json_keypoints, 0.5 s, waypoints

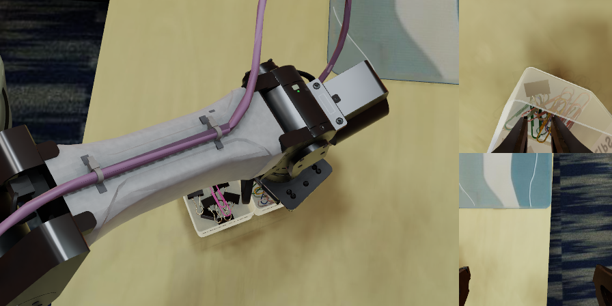R 279 -358 305, 48 -1 -88, 0 -100 1, 90. L 254 -54 37, 8 -1 -100, -67 -74 -4, 17. Camera 60 -12 789, 27 2 -96, 6 -100 0
{"right": {"points": [221.4, -357.3, 409.9, 279.4, -303.1, 304.5, 279.4, -412.7, 305.2]}, "left": {"points": [244.1, -52.3, 156.5, 241.1, -67.6, 36.0, 266.1, -40.0, 37.6]}}

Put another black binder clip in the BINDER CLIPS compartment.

{"right": {"points": [221.4, -357.2, 410.0, 279.4, -303.1, 304.7, 279.5, -412.7, 305.4]}, "left": {"points": [244.9, -54.5, 137.6, 238.3, -66.9, 17.1, 262.8, -40.0, 18.5]}}
